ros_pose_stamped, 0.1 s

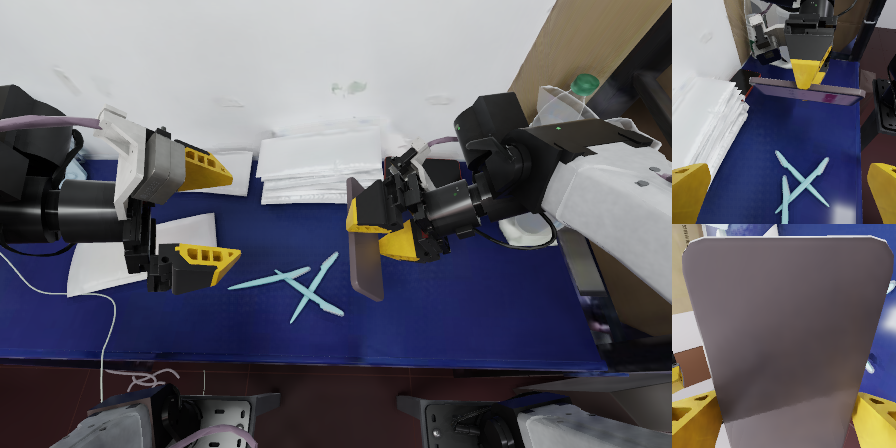R 237 -39 169, -7 84 -53, -3 -53 -84, 74. L 223 126 248, 23 -87 -43, -96 -26 3, 94. Camera 63 0 544, 45 1 -89, 2 -100 -1
right_pose: {position: {x: 0.2375, y: -0.0393, z: 0.1691}, orientation: {x: -0.875, y: -0.005, z: 0.040, w: 0.482}}
right_gripper: {position: 0.0738}
left_pose: {position: {x: 0.2233, y: 0.1260, z: 0.2480}, orientation: {x: 0.678, y: -0.506, z: 0.416, w: 0.334}}
left_gripper: {position: 0.0940}

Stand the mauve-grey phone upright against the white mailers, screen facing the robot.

right_pose: {position: {x: 0.2397, y: -0.0263, z: 0.1952}, orientation: {x: -0.840, y: -0.053, z: 0.020, w: 0.539}}
right_gripper: {position: 0.0326}
left_pose: {position: {x: 0.2205, y: 0.1137, z: 0.2534}, orientation: {x: 0.628, y: -0.534, z: 0.442, w: 0.353}}
